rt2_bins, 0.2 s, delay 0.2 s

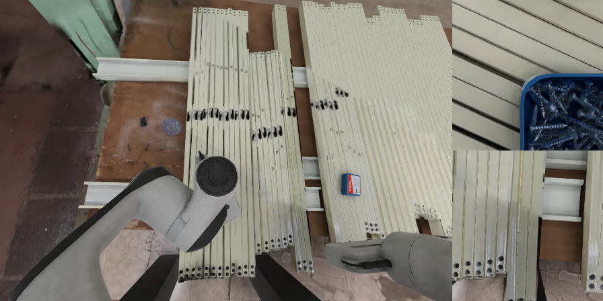R 324 -302 306, -1 2 -100, 3 -100 -2, 78. L 465 15 156, -2 0 -100, -92 -39 2, 40. Camera 427 31 741, 27 -10 -96, -3 -100 9

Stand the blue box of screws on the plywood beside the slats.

0 128 128 128 128 128 128 0 128 128 125 128 128 128 128
